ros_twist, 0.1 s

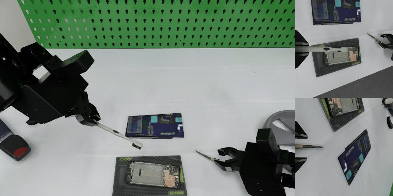R 400 -216 37, 46 70 -55, 83 -55 0, 32. L 430 163 199, -15 -53 -83, -98 19 6, 10. Camera 131 26 580, 70 -2 -71, -2 -100 1

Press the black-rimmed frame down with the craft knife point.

right_twist: {linear: {x: 0.002, y: 0.003, z: -0.036}, angular: {x: -0.01, y: 0.01, z: 0.03}}
right_gripper: {position: 0.032}
left_twist: {linear: {x: 0.000, y: 0.000, z: 0.000}, angular: {x: 0.00, y: 0.00, z: 0.00}}
left_gripper: {position: 0.003}
